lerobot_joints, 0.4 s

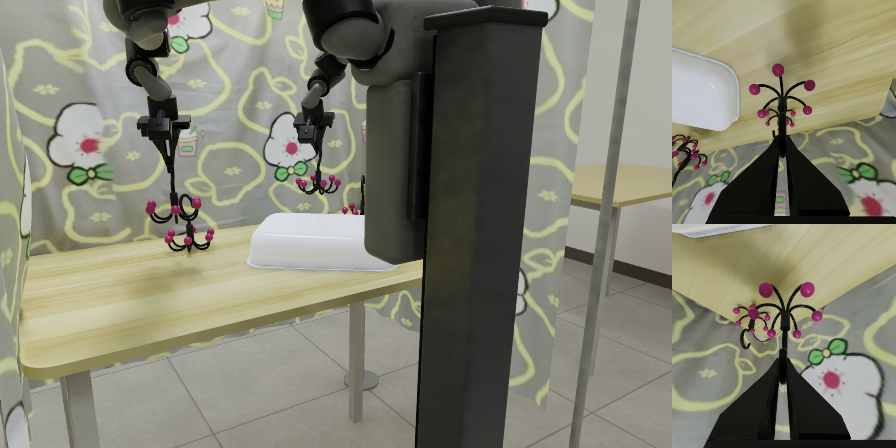R joints -91 15 -102 -59 -8 -3 -56, 571 -137 234, 30 -30 -91, 67 74 -2, 8. L joints -61 60 -53 -93 -100 -72 0, 449 293 242, 15 -8 -98, 34 94 -2, 8. Camera -679 560 392, 83 -50 -25, -52 -86 0
{"right_j1.pos": -90.8, "right_j2.pos": 14.8, "right_j3.pos": -101.9, "right_j4.pos": -59.2, "right_j5.pos": -8.4, "right_j6.pos": -2.7, "right_j7.pos": -56.5, "right_grip.pos": 9, "left_j1.pos": -60.6, "left_j2.pos": 59.7, "left_j3.pos": -52.8, "left_j4.pos": -92.6, "left_j5.pos": -99.8, "left_j6.pos": -72.4, "left_j7.pos": -0.3, "left_grip.pos": 9}

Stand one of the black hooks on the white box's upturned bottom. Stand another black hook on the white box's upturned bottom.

{"right_j1.pos": -108.0, "right_j2.pos": 29.9, "right_j3.pos": -116.8, "right_j4.pos": -92.8, "right_j5.pos": -15.7, "right_j6.pos": -3.3, "right_j7.pos": -39.0, "right_grip.pos": 0, "left_j1.pos": -68.9, "left_j2.pos": 54.5, "left_j3.pos": -63.0, "left_j4.pos": -99.1, "left_j5.pos": -70.1, "left_j6.pos": -68.1, "left_j7.pos": -29.5, "left_grip.pos": 0}
